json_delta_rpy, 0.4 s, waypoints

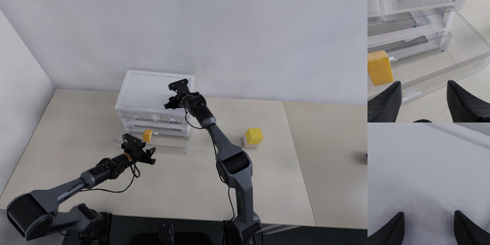R 513 -7 243, 65 36 -67, 49 -87 0, 50. L 290 102 173, 68 -45 -58, -47 -87 13, 46. Camera -105 -49 1016, 53 0 -84, 5 -100 3

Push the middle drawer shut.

{"right": {"position": {"x": -2.7, "y": -0.6, "z": -14.4}, "rotation": {"roll": -1.0, "pitch": 1.9, "yaw": 0.0}}, "left": {"position": {"x": -14.6, "y": -0.8, "z": -35.7}, "rotation": {"roll": 0.7, "pitch": -4.1, "yaw": 9.0}, "grip": 0.48}}
